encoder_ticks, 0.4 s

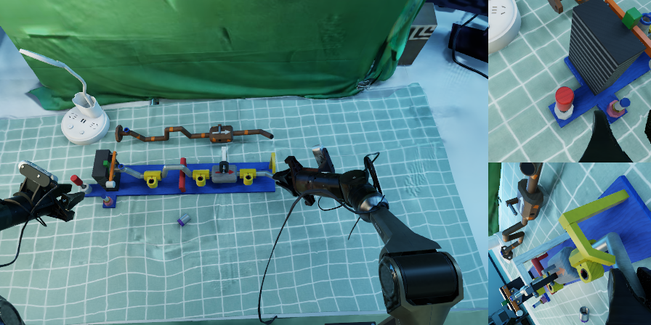R joints 5 102 -55 73 40 -9, 389 -145 87, 39 63 -67, -54 -43 -73, 15. L joints 32 89 -56 -52 56 95, 350 364 127, 54 -38 -75, -54 -84 3, 35. Camera 48 -27 902, 43 -3 -90, -3 -100 2
2104,3210,1423,2879,2501,1947,15,2416,3056,1408,1453,2691,3129,35

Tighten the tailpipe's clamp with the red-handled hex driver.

2106,3212,1421,2881,2512,1944,0,2435,3123,1383,1372,2633,3200,40
